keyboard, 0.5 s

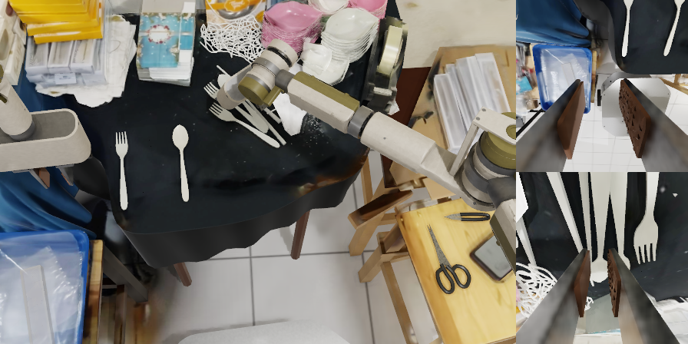R -37 1083 665, -25 91 32, -78 0 -63, 16. L -326 900 392, -1 100 0, 99 1 13, 31. Camera 1119, 0 91 41, 100 0 0

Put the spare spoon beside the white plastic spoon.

R> a1 f5 w1 x1 L> x1
